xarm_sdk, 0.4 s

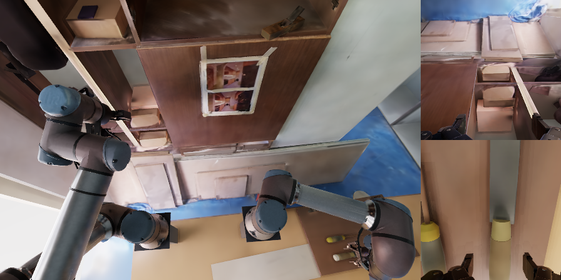R -186 -862 61, -3 35 -94, -100 -8 0, 66. L 377 324 868, 47 1 -88, 1 100 2, 87. Camera -101 -26 1489, 49 -2 -87, -7 -100 -2
right.set_servo_cartesian([-186.4, -862.5, 60.7, 179.9, 20.5, -85.3])
right.set_gripper_position(636)
left.set_servo_cartesian([376.5, 323.8, 867.8, 178.7, 27.9, 179.1])
left.set_gripper_position(843)

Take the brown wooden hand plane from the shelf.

right.set_servo_cartesian([-133.6, -826.3, 134.4, 179.6, 19.7, -86.2])
right.set_gripper_position(850)
left.set_gripper_position(850)
